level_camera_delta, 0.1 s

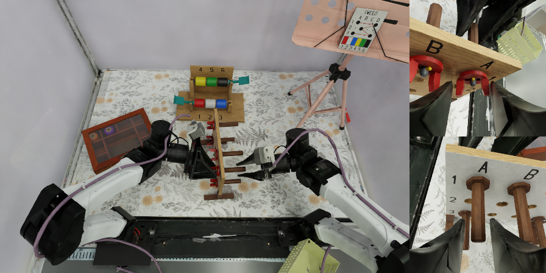R 116 712 287, -96 27 -2, -8 -23 97, 30. L 29 706 288, 98 20 -7, 5 -54 -84, 48. Camera 896, 1 87 50, 100 -1 0

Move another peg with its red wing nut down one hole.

R501496503500501501501 L499497501501500500499
